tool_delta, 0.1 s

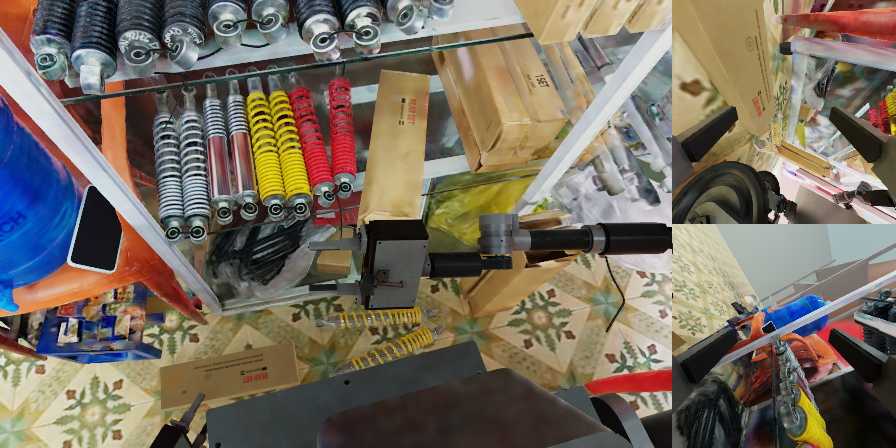R -29 646 249, -100 -8 -6, 4 -89 45, 82. L -291 1060 72, 31 38 87, -8 -90 42, 82. Camera 1210, 0 89 45, 100 0 0

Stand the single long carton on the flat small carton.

R480479410503497484501 L500500500500500500499
